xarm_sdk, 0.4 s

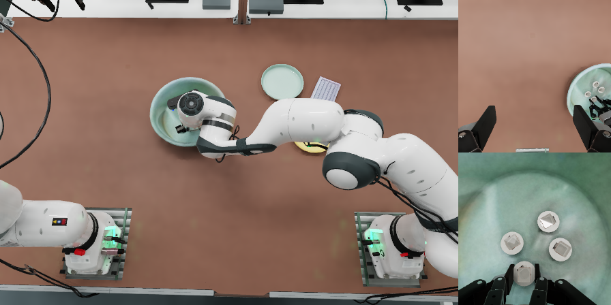R 413 195 21, 25 12 -96, 44 -90 0, 32. L 612 523 417, 3 -5 -100, 1 -100 5, 89. Camera -55 37 1038, 33 1 -94, 1 -100 -1
right.set_servo_cartesian([412.7, 195.1, 20.8, 180.0, -15.9, 26.4])
right.set_gripper_position(308)
left.set_servo_cartesian([611.9, 522.9, 417.4, 177.2, -1.5, 0.5])
left.set_gripper_position(850)

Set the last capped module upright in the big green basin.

right.set_servo_cartesian([411.9, 193.9, 21.0, 180.2, -15.9, 25.8])
right.set_gripper_position(480)
